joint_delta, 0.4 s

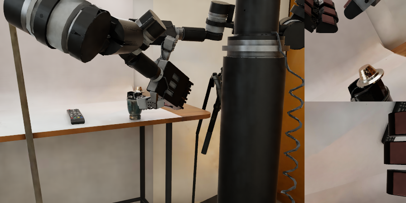R joints 118 -98 -130 -74 -94 -25 74, 427 79 202, -13 70 -70, 94 31 14, 42, tips -23 92 160, -31 135 163, -38 154 137, -35 173 111. L joints 69 75 146 90 116 39 142, 355 88 92, 45 -1 -89, -39 89 -21, 79, tips -26 -97 159, -7 -180 187, -13 -202 162, -14 -219 131. Camera -485 773 267, 76 -63 -17, -64 -77 0

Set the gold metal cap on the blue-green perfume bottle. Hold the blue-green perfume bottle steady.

done
